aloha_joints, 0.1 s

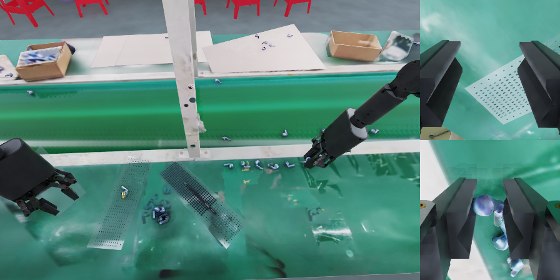R joints -32 73 75 -39 32 94 98, 644 -357 33, 4 19 -98, -98 20 0, 17. L joints -132 -72 134 -103 -51 117 -104, 479 332 102, -6 -6 -100, 73 -68 0, 38. Torso joints 111. Base. Camera 308 -45 613, 58 1 -81, 1 -100 -1
[-2.301, -1.250, 2.338, -1.799, -0.892, 2.041, -1.809, 0.49, -0.560, 1.271, 1.317, -0.679, 0.566, 1.643, 1.709, 0.22, 0.111, 0.000, 0.000, 0.000]

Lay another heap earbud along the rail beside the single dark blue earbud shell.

[-2.301, -1.250, 2.338, -1.799, -0.892, 2.041, -1.809, 0.51, -0.562, 1.271, 1.317, -0.675, 0.566, 1.638, 1.707, 0.17, 0.111, 0.000, 0.000, -0.001]
